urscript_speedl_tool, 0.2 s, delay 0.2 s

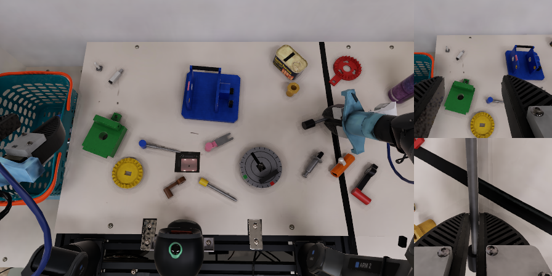R 340 652 253, -17 87 47, 29 50 -82, 9. L -269 347 126, 16 60 78, 99 -11 -12, 63. Camera 685, -1 96 29, 100 1 0

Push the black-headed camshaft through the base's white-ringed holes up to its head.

speedl(in_tool([-0.025, -0.012, -0.007, -0.03, -0.02, -0.37]), a=5) # right
rq_move(255) # right
speedl(in_tool([0.028, 0.095, 0.081, -0.21, 0.03, -0.13]), a=5) # left
rq_move(113) # left
